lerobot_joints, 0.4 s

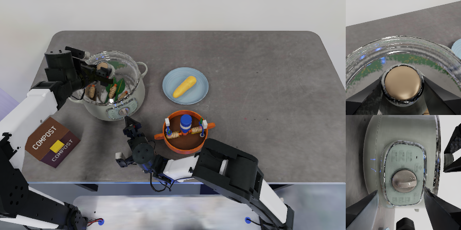R joints 67 130 65 58 38 -85, 320 155 86, 88 46 -13, 12 5 99, 54. L joints -1 94 68 -7 18 11, 483 239 185, 78 -33 -53, -38 -92 1, 45. Camera -3 3 739, 47 0 -88, -2 -100 0
{"right_j1.pos": 67.1, "right_j2.pos": 129.7, "right_j3.pos": 64.5, "right_j4.pos": 58.3, "right_j5.pos": 38.2, "right_j6.pos": -85.3, "right_grip.pos": 61, "left_j1.pos": -1.3, "left_j2.pos": 93.6, "left_j3.pos": 68.4, "left_j4.pos": -6.8, "left_j5.pos": 17.6, "left_j6.pos": 11.3, "left_grip.pos": 51}

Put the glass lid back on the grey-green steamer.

{"right_j1.pos": 67.1, "right_j2.pos": 129.7, "right_j3.pos": 64.5, "right_j4.pos": 58.3, "right_j5.pos": 38.2, "right_j6.pos": -85.3, "right_grip.pos": 61, "left_j1.pos": -1.2, "left_j2.pos": 94.2, "left_j3.pos": 66.8, "left_j4.pos": -4.3, "left_j5.pos": 17.9, "left_j6.pos": 11.1, "left_grip.pos": 0}
